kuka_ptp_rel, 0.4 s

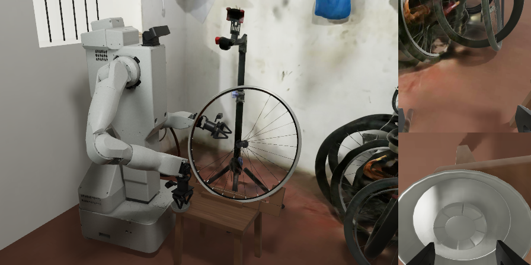R joints -28 -55 75 104 52 16 63, 358 -215 391, -1 0 -100, 27 96 0, 49. L joints -30 4 4 -126 4 25 0, 451 263 620, 94 3 -33, 2 -100 -2, 89. Camera 992 -1639 1353, -34 88 -34, 93 36 0

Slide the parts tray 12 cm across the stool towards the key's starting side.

R: PTP_REL {A1 -0.10, A2 0.23, A3 -0.62, A4 -0.91, A5 0.64, A6 0.07, A7 -1.51}
R: GRIP(50.4)
